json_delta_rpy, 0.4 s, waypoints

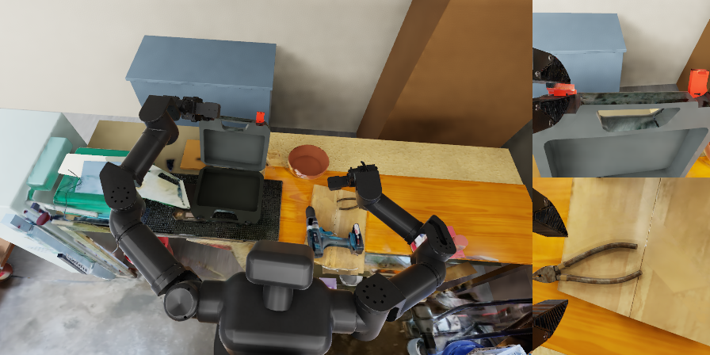R 506 -347 90, 13 -24 -96, 99 9 11, 71. L 706 299 328, 60 -26 -76, -78 6 -63, 13. Camera -128 35 1239, 52 2 -85, 7 -100 2

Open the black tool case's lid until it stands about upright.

{"right": {"position": {"x": 2.0, "y": 5.2, "z": -2.9}, "rotation": {"roll": -1.4, "pitch": 1.6, "yaw": 1.9}, "grip": 0.66}, "left": {"position": {"x": 8.1, "y": 0.7, "z": -5.7}, "rotation": {"roll": -0.1, "pitch": 0.2, "yaw": 0.1}, "grip": 0.08}}
